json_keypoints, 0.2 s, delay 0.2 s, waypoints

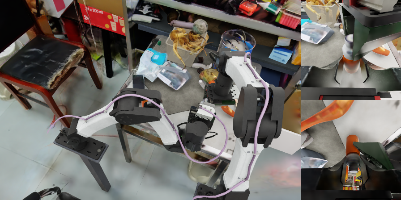R 320 -125 92, 0 -2 -100, -92 -39 1, 37. L 312 -118 55, 100 5 0, 5 -100 0, 44. Camera -251 -122 854, 53 23 -81, 39 -92 0
{"right": {"points": [319.8, -123.0, 212.1, 345.6, -114.1, 91.8, 293.4, -136.2, 92.3]}, "left": {"points": [192.6, -123.6, 55.6, 314.0, -149.9, 55.3, 310.9, -85.8, 55.2]}}

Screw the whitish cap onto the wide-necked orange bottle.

{"right": {"points": [317.4, -123.3, 211.0, 340.6, -125.3, 90.7, 291.4, -123.9, 91.3]}, "left": {"points": [193.0, -123.8, 55.7, 313.4, -128.3, 55.3, 312.4, -108.3, 55.5]}}
